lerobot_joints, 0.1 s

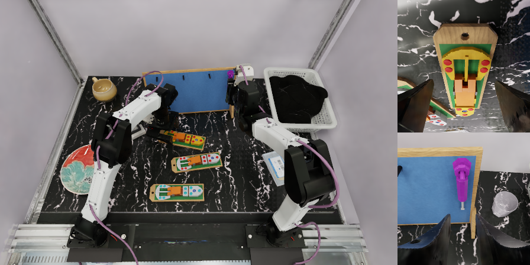R joints 18 100 66 20 12 3, 510 -176 212, 97 9 -23, 10 -100 1, 31. L joints -25 138 118 -72 0 -103, 409 75 35, -2 1 -100, 98 -21 -2, 83. Camera -124 -21 889, 54 -2 -84, 0 -100 2
{"right_j1.pos": 17.8, "right_j2.pos": 99.7, "right_j3.pos": 65.9, "right_j4.pos": 19.8, "right_j5.pos": 12.0, "right_j6.pos": 2.5, "right_grip.pos": 37, "left_j1.pos": -25.0, "left_j2.pos": 137.8, "left_j3.pos": 118.0, "left_j4.pos": -71.7, "left_j5.pos": 0.2, "left_j6.pos": -102.8, "left_grip.pos": 99}

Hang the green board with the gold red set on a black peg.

{"right_j1.pos": 17.8, "right_j2.pos": 99.7, "right_j3.pos": 65.9, "right_j4.pos": 19.8, "right_j5.pos": 12.0, "right_j6.pos": 2.5, "right_grip.pos": 37, "left_j1.pos": -25.0, "left_j2.pos": 137.6, "left_j3.pos": 116.8, "left_j4.pos": -70.0, "left_j5.pos": 0.2, "left_j6.pos": -102.8, "left_grip.pos": 100}
